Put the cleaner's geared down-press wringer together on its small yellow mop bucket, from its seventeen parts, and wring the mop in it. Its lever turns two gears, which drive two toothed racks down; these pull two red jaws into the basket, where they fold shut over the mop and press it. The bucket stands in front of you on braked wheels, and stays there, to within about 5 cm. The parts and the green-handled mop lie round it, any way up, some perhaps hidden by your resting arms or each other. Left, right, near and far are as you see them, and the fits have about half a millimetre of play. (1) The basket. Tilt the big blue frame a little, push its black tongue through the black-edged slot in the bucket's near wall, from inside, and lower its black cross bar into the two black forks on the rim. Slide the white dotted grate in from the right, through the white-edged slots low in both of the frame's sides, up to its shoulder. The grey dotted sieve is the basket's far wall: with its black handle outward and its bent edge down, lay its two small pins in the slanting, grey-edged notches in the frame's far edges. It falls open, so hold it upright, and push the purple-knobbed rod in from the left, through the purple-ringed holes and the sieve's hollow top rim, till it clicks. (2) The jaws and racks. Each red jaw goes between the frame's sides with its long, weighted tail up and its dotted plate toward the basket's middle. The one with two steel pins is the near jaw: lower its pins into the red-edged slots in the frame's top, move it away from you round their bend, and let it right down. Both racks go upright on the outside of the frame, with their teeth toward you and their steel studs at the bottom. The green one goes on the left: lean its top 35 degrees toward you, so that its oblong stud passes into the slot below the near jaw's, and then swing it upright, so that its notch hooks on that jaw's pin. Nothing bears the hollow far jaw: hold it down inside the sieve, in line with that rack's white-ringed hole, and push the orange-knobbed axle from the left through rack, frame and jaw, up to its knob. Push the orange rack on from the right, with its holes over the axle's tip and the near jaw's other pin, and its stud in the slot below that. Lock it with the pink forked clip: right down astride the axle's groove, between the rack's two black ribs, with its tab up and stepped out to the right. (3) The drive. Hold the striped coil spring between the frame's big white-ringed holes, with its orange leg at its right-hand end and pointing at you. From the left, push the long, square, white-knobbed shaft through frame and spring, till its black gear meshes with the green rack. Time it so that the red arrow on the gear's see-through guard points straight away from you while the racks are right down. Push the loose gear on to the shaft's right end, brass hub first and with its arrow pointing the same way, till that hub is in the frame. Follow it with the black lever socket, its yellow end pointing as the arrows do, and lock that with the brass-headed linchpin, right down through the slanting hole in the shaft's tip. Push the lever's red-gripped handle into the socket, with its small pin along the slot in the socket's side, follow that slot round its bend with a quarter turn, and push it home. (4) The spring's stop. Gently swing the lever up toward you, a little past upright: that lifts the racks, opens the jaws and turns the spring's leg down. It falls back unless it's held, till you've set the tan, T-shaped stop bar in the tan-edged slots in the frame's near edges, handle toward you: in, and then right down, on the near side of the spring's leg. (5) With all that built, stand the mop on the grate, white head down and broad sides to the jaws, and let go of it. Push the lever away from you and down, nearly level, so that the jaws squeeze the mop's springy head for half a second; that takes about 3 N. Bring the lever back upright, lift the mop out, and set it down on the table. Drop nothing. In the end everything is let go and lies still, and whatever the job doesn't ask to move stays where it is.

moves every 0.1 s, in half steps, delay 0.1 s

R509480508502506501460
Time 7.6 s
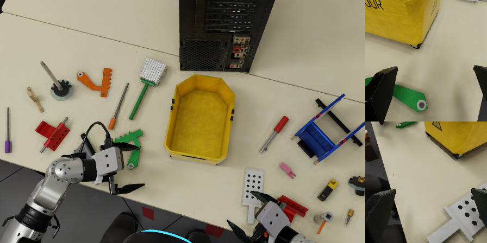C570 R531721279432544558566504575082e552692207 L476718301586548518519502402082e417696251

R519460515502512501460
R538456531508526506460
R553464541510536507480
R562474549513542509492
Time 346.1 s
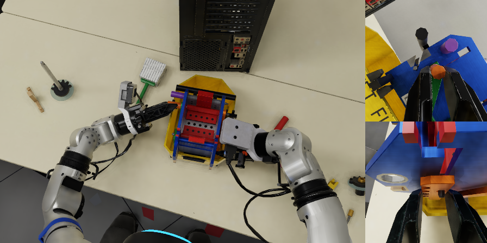C570 R518700308430570515520499598022e556657255 L496694331593474527490413451012e437697278

R496498501
R494498502
R494498502
R494498502
R496498501
R496498501
R494498502
R494498502
R496498501
R494498502
R494498502
R496498501
R496498501
R494498502
R494498502
R498498501
hold
R498498501502498499518
R498498501502498499518
R498498501502496499515
R497500497
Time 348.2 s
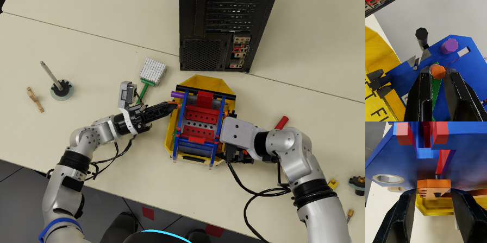C570 R518700308430570517521498598038e556657255 L496694331593474527490413451012e437697278

R497502497
R497502497
hold
R505496495
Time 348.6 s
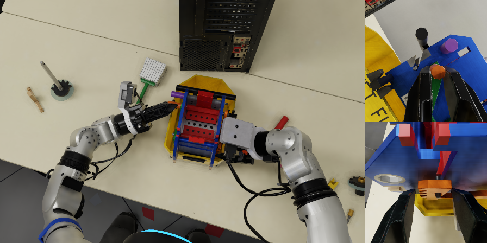C570 R518700308430570516520497598039e556657256 L496694331593474527490413451012e437697278

R511488495
R509490495
R508494500
R509498502
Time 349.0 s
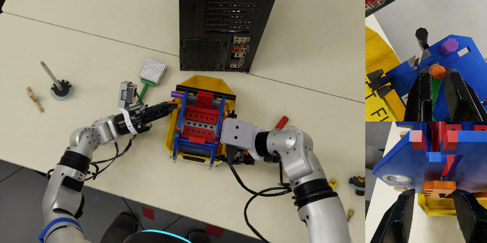C570 R518699307429570514517498598039e556656255 L496694331593474527490413451012e437697278

R509498502
R509498504
R509498504
R509500504
R507500502
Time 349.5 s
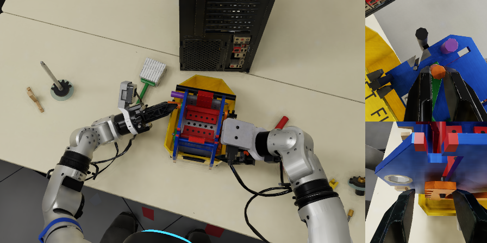C570 R518698307429569513517498599039e556656255 L496694331593474527490413451012e437697278

R507500502
R506502500
R504502501
R504502501
R504504499
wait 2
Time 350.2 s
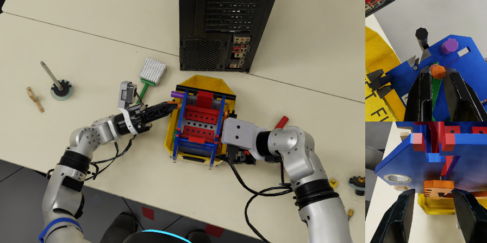C570 R518698307429569514518498598039e557656255 L496694331593474527490413451012e437697278

hold
R520484496 L501500498500500500514
R539466491 L501500498500500500510
R558480492494512493494 L474506491500500500507
R566504492490522488494 L444514487
R566532492487532483500 L438516486510500507500
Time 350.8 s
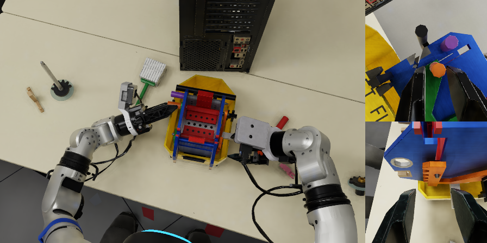C570 R526695306431571516522499598036e558654252 L495695330593475527491413451022e436697278

R566546492484534480500 L445512491519500515500
R560550491484534480500 L462514496528500525500
R564550490484536480500 L473518499529500529500
R567550487484538480500 L481514499532500531500
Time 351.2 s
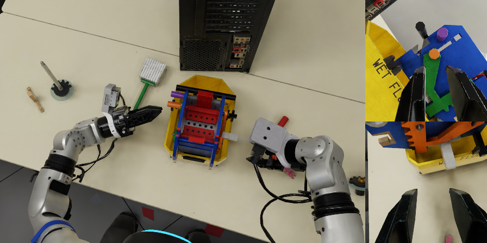C570 R537701305444579523542503591034e559654249 L487697328595481524498419442022e431694276

R567548485484538482500 L480512502532500531500
R568546485486538481500 L477512500533500530500
R568544483486538481500 L475514501534500532500
R567542481487538483500 L473512499534500532500
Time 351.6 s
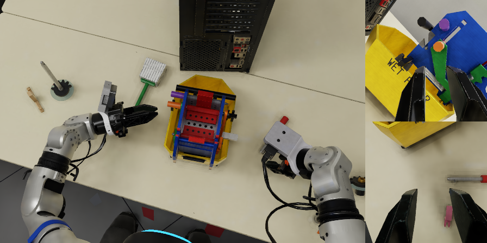C570 R549708303460587529562503578034e560654247 L485698328598493520510432427022e428692276

R569540478487538483500 L471514500532500532500
R565536479489536484500 L477512500521500521500
R555532482490532486500 L485508500509498510500
R548528484491528490500 L487506499
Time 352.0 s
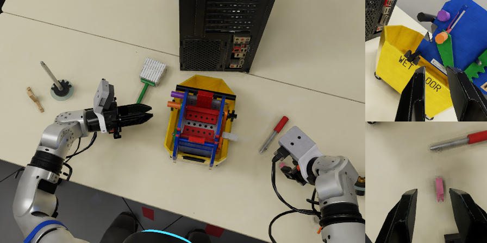C570 R560714301476592530577500563034e561655246 L482699328598504519518447417022e426689276

R530520489494518493500 L488504501
R515524494495510497500 L488502503
R505528496496506499500 L488502503
R505530496 L490502503
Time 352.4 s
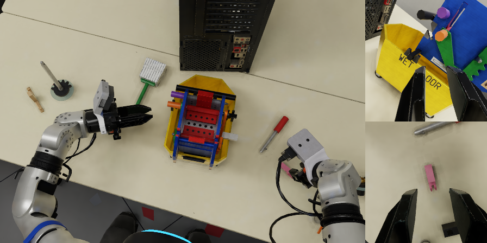C570 R565717300482594530583498555034e561656246 L482700328598505519519447417022e426690275

R503524497e502520501 L494500502
R504522499
R505516503499502496500
R505514505
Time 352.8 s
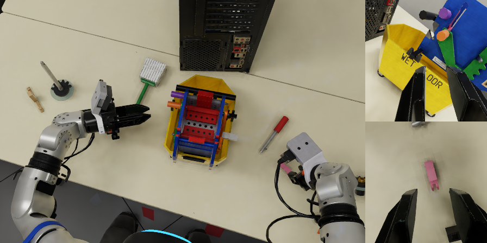C570 R565721299482594529585499553034e561659247 L481700328598505520520448417022e425689275

R504516501
R504512499
R502504501
R502504499
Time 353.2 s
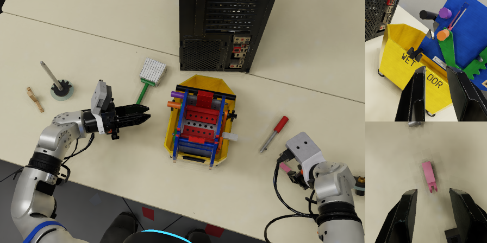C570 R566723299483594529585499553034e561660248 L481700328598505520520448417022e425689275

R501504498
R499504498
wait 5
R493494506490488494500
R487488514480476489500
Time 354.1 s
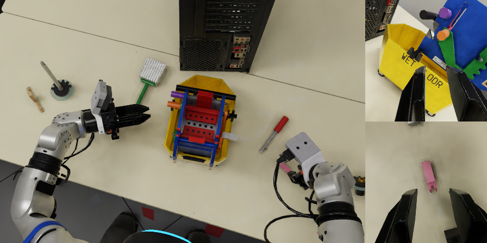C570 R566723300484595528584499554034e560660249 L481700328598505520520448417022e425689275

R484482517473476479500
R493482512470482469500
R496480507468484468500
R502478506466484468500
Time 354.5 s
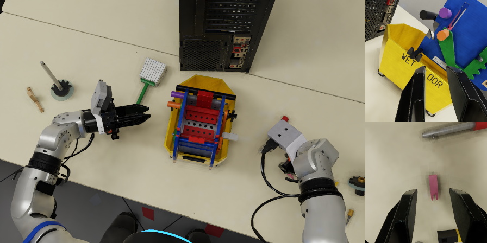C570 R560720304491599512574498568034e555659258 L481700328598505520520448417022e425689275

R513492501477492477500
R518504499487498485500
R518510497496502493500
R512514499496500495500
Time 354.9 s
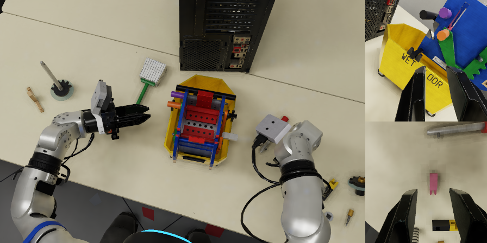C570 R559720305501600499569500573034e548659265 L481700328598505520520448417022e425689275

R510514499496500495500
R510512499496500493500
R510510499498500494500
R510504499
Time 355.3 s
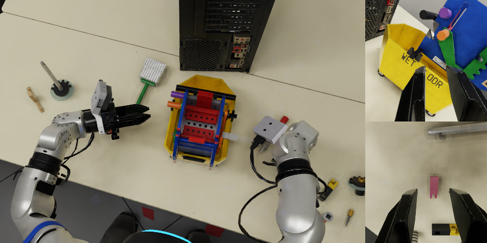C570 R559723305503600497568501573034e547661266 L481700328598505520520448417022e425689275

R510500499
R508498500
R508498500
R508498500
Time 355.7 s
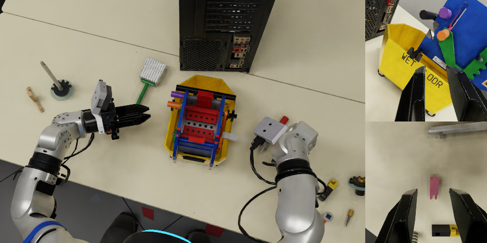C570 R559723305503600497568500574034e547662266 L481700328598505520520448417022e425689275

R508498498
R508498498
R506498498
R504498501
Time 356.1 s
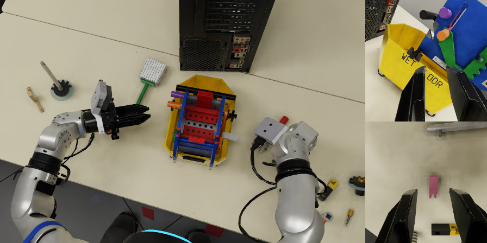C570 R560724304504600496568500574034e547662266 L481700328598505520520448417022e425689275

R502496501
R502496501
hold
hold
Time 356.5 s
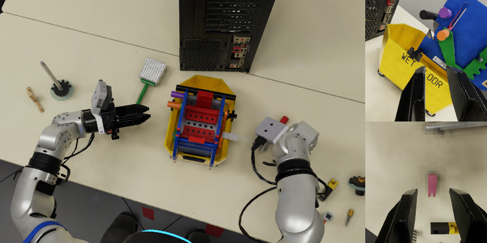C570 R560723305504600497568499573034e547662266 L481700328598505520520448417022e425689275

hold
R500516500500502500500
R502530499
R502536499
R497524503
R495520504
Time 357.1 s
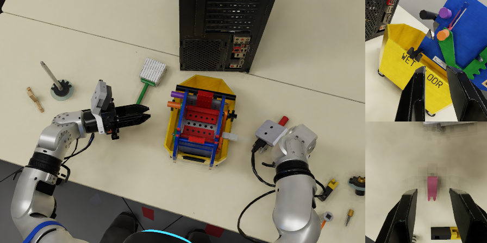C570 R561727304505600496569499573034e546664266 L481700328598505520520448417022e425689275

R496520501
R496522499
R496520501
R494516502
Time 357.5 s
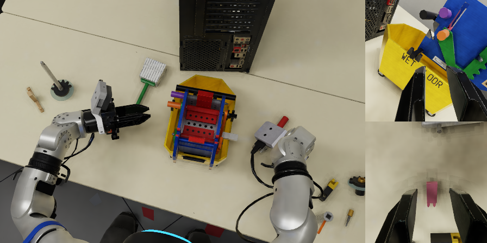C570 R562730304505600496569499573034e546667267 L481700328598505520520448417022e425689275

R496516501
R496518499
R496514499
R496508499
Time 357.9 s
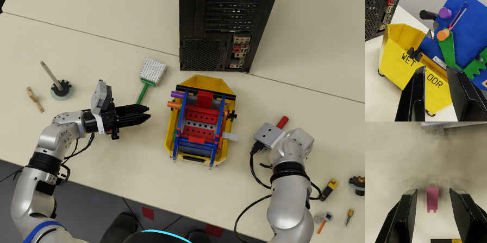C570 R562733304505600496569499573034e545668267 L481700328598505520520448417022e425689275

R496504499501502502466
R496504499499502502466
R493506498499502502481
R498504499501502502490
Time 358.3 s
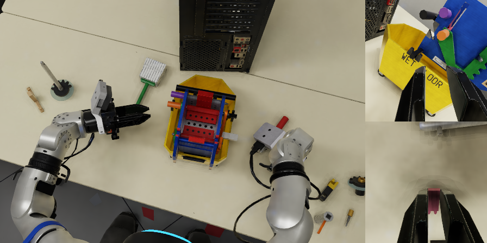C570 R562733304505600497569499573011e545669267 L481700328598505520520448417022e425689275

R495504497499500502490
R495504497499500502490
R496504499
R496504499
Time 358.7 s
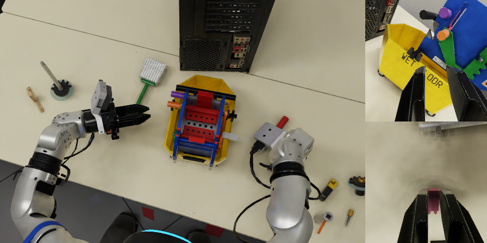C570 R562733305505600497569498572011e545669267 L481700328598505520520448417022e425689275

R498504499
R498504499
R498504499
R498502499
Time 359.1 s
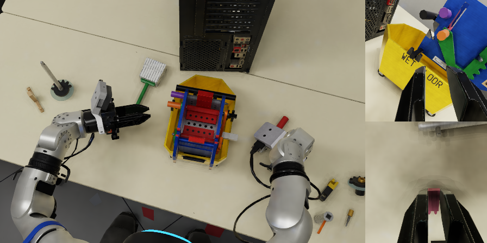C570 R562733305505600497570499572011e545669267 L481700328598505520520448417022e425690275

R498502499
R498502499
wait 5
R498474499 L503486489504502484500
R498448499 L506470477506502469500
R487426498504498505490 L511454472509504458500
R482416497507498510490 L511446472510504456500
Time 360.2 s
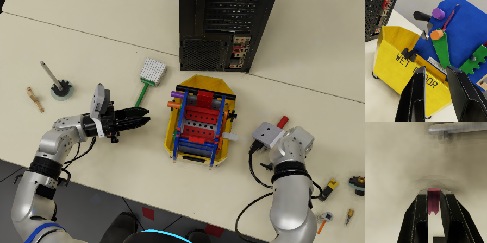C570 R560729304503600496568501573011e546665266 L481698326598496520515447417022e425692273

R480436495508498512490 L509458481509502466500
R464440498509494518490 L507464481508502469500
R458434499513494523490 L507464479508502469500
R456430500515494523490 L506466477508502469500
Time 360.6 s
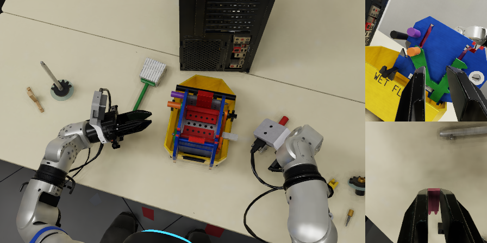C570 R556718302494600499566504575011e551657262 L483692322595476518503449414022e426696270

R450430500516492527490 L506462477507502467500
R443426497516490529490 L507462475509502464500
R450430500516492527490 L506466477508502469500
R448430500516492527490 L506466476508502469500
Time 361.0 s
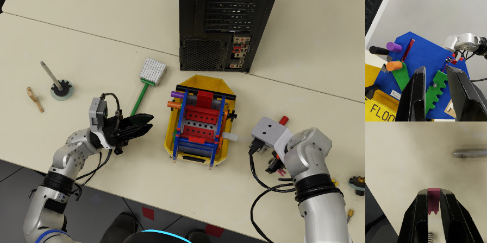C570 R548708301479598506562509578011e555651256 L484686318589458516494453412022e429700267

R446426501516492529490 L506464476507502467500
R451428502516492527490 L506468476505504467500
R449426504516492527490 L506466476505504467500
R447422505518492528490 L505466474507504467500
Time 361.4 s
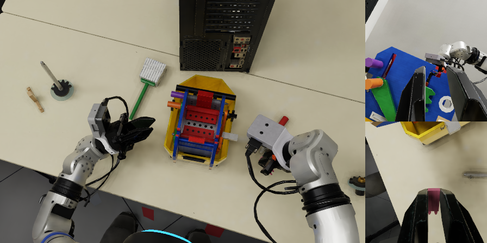C570 R540698299463592510557514581011e556648251 L484681315580442513485459410022e432703265

R451426503518492526490 L506468476506502469500
R450424506516492527490 L513466480505502474500
R446420509516490529490 L520462482504504478500
R451422510518492526490 L523464485503504480500
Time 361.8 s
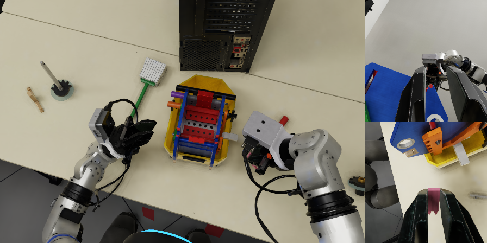C570 R532688299449585514550517585011e557645249 L486675311570429511478465409022e436706264

R449422512518492528490 L516478489501504487500
R446418515517492531490 L510490493500502494500
R451420516516494529490 L507496494
R443424520515494531490 L507498494
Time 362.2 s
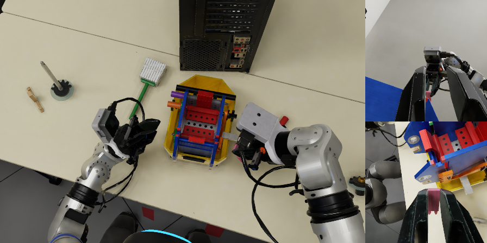C570 R523677301435574517544519588011e556644250 L487672311565425510476468408022e438707264

R440426521514494535490 L509498493
R447438519513496530490 L509498493
R444444522511498532490 L505498496
R434450525510498537490e491520527
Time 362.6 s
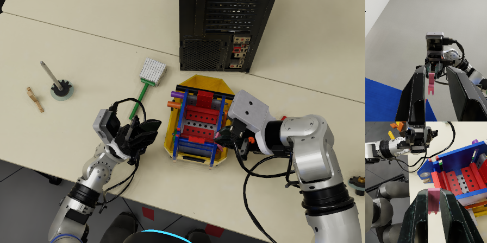C570 R514669304423561518538521590011e554644253 L488671310565425509476468409022e438707264

R447458519509498531490e494520523
R453460518509500531490
R452462520506500529490
R447468519504498530490
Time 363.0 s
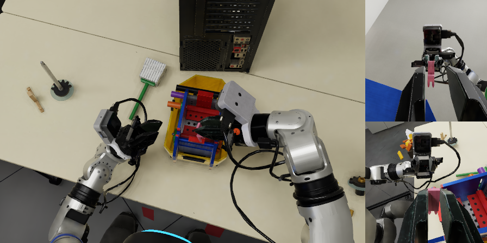C570 R504666308413547517533527591011e553648257 L488671310565424509475468409022e438707264

R466468514506500521490
R474470511507502519490
R476472511507500517490
R476474509505500517490
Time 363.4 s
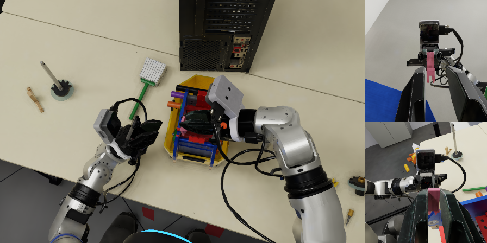C570 R498665311409537517530531590011e551651260 L488671310565424509475468409022e438707264

R479472508506500515490
R481472505506500513490
R481472505506500513490
R483474507506500513490
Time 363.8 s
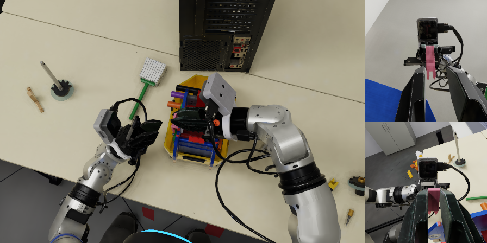C570 R494665312406531517527533590011e550653262 L488671310565424509475468409022e438707264

R485474506506500513490
R490474503507500509490
R496474501506500507490
R498474499505500505490
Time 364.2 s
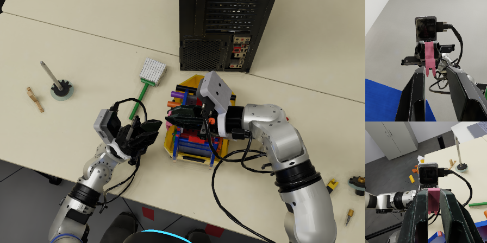C570 R492665313405527517526534590011e549654263 L488671310565424509475468409022e438707264

R498476499505500505490
R498476499505500505490
R498476499505498505490
R499482498
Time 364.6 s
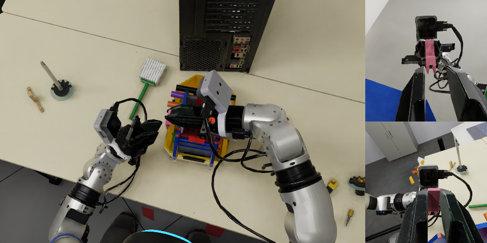C570 R492663313405525518526534590011e549654263 L488671310565424509475468409022e438707264

R499488498
R500494500
R500496500
hold
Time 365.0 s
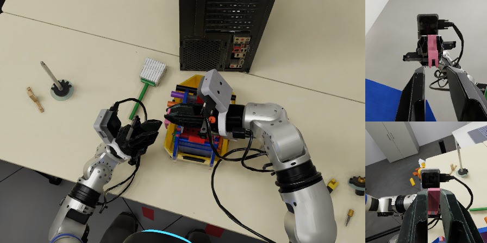C570 R492662313405524518525533591011e549654263 L488671310565424509475468409022e438707264

hold
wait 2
R505504474513494501490 L498500480509494510500
R508506446526486503490 L497502461518488518500
R507508421537476506490 L497500447526484526500
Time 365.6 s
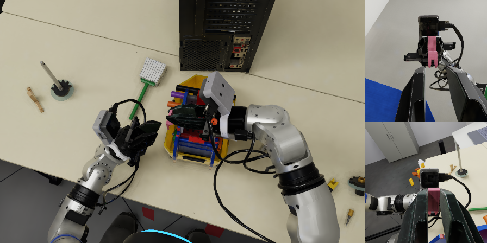C570 R493662311404523518524530592011e551654261 L487672308566425509477469408022e437707263

R501504415540472507490 L499498444530482527500
R498500440528480504490 L500496463522488519500
R498498440526478505490 L500496463522488519500
R504500432529474508490 L497500459523486523500
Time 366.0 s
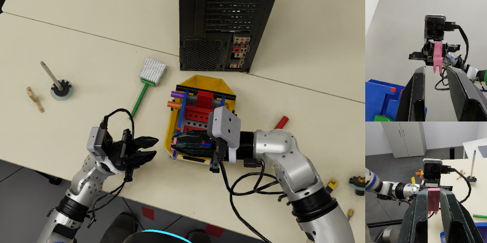C570 R494663299402517509511513599011e558658253 L487671300574433505488479403022e432707257

R506504446523482506490 L497502468518488518500
R501498446524480506490 L499498467519488517500
R503498445524478506490 L498500465520486519500
R507500450523480506490 L498502465518488518500
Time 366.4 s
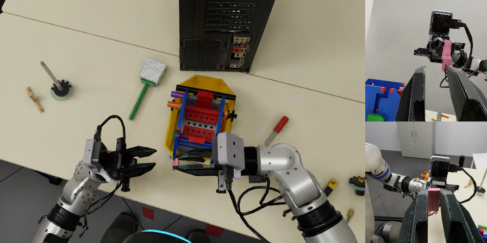C570 R495662289401512499499499600011e561660248 L486671294581441504496489401022e428705252

R502500470514488504490 L499500467519488517500
R501500489504496501490 L497502468519488517500
L497502468518488518500
R500504500e501510502 L498502478512490513500
